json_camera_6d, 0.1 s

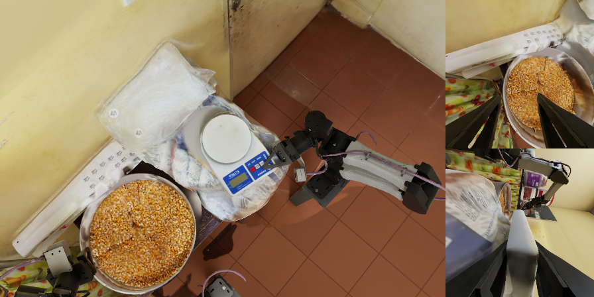R 128 50 1079, -83 55 -4, -2 -10 -99, 34. L -404 298 1029, -11 -42 90, 92 -38 -7, 54. Camera 1303, -2 -24 -97
{"right": {"position": [0.128, 0.050, 1.079], "rotation": [0.553, 0.828, -0.092, -0.016, -0.099, -0.995], "gripper": 0.034}, "left": {"position": [-0.404, 0.298, 1.029], "rotation": [-0.370, -0.824, -0.430, 0.923, -0.379, -0.068], "gripper": 0.054}}

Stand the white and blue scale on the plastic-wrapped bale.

{"right": {"position": [0.123, 0.048, 1.087], "rotation": [0.514, 0.857, -0.020, 0.035, -0.045, -0.998], "gripper": 0.000}, "left": {"position": [-0.404, 0.298, 1.029], "rotation": [-0.371, -0.824, -0.428, 0.922, -0.380, -0.069], "gripper": 0.054}}
